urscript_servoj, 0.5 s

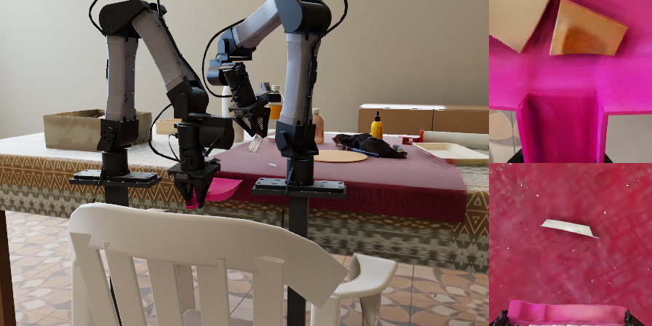R joints 51 84 59 -67 24 91, 198 -95 99, 29 -29 -91, -66 -75 3, 49. L joints -103 95 37 -33 -8 -95, -26 14 -44, 14 -1 -99, -15 -99 -2, 26. Camera -1063 -323 261, 96 20 -19, 21 -98 0
servoj([0.8823, 1.4624, 1.0332, -1.1735, 0.4188, 1.5898]) # right
rq_move(122) # right
servoj([-1.7940, 1.6618, 0.6376, -0.5709, -0.1479, -1.6554]) # left
rq_move(183) # left

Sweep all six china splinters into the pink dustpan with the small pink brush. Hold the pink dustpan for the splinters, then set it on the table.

servoj([0.5544, 1.4444, 0.9573, -0.9654, 0.4307, 1.2567]) # right
rq_move(235) # right
servoj([-1.7851, 1.6524, 0.6387, -0.5800, -0.2110, -1.6480]) # left
rq_move(255) # left
